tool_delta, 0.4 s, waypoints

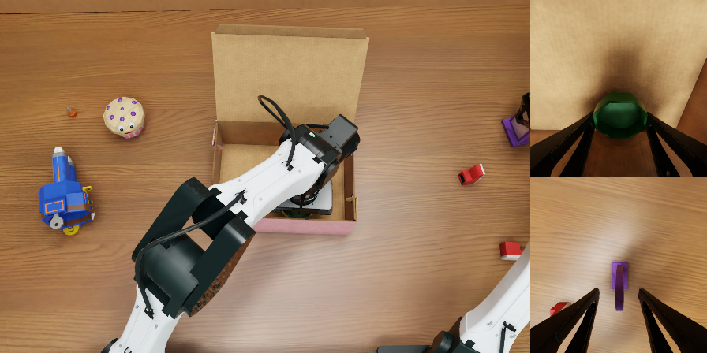R 513 822 431, -5 97 24, 98 0 19, 50. L 65 876 271, -1 100 1, 100 1 -5, 59. Camera 902, 0 94 35, 100 0 0

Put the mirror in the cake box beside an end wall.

R500500500500500500501 L494497508499497500459
